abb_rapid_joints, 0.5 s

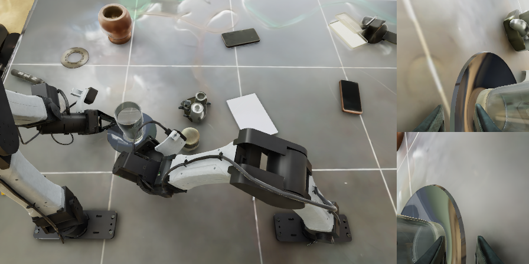R joints 77 128 77 -4 50 103, 237 135 26, 83 18 -52, -30 -65 -70, 26. L joints 18 101 39 -19 57 20, 296 261 29, 35 -76 -54, -28 -64 72, 27. Camera -84 25 720, 46 -4 -89, 1 -100 4
T_ROB_R: MoveAbsJ [76.8,128.0,76.9,-4.0,50.2,102.7], vmax, fine, tool0;
T_ROB_R: g_MoveTo 26.5;
T_ROB_L: MoveAbsJ [18.2,100.6,39.1,-19.1,56.6,20.0], vmax, fine, tool0;
T_ROB_L: g_MoveTo 26.8;

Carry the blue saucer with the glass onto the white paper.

T_ROB_R: MoveAbsJ [76.7,128.0,76.8,-3.9,50.0,102.5], vmax, fine, tool0;
T_ROB_R: g_MoveTo 21.1;
T_ROB_L: MoveAbsJ [18.2,100.6,39.1,-19.1,56.3,20.0], vmax, fine, tool0;
T_ROB_L: g_MoveTo 21.0;
